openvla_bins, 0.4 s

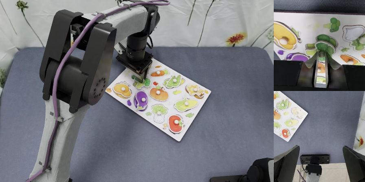R 341 -120 398, -5 5 100, 100 -1 5, 87. L 14 -47 673, -9 51 86, 60 -66 45, 13. Camera 584, 4 -50 -86

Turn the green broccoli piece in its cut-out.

128 128 128 128 128 128 255 128 129 128 128 128 128 0
